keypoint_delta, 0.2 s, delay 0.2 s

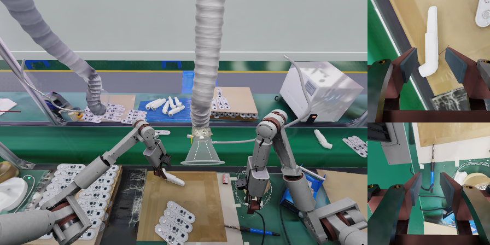R 223 627 232, 7 98 -20, 12 19 97, 32. L -84 752 432, 26 97 -5, -42 6 -91, 46. Base. Camera 812, 0 70 72, 100 0 0

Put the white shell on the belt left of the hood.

R500500500499499495500501504 L508524498497500495503500502 B500500500
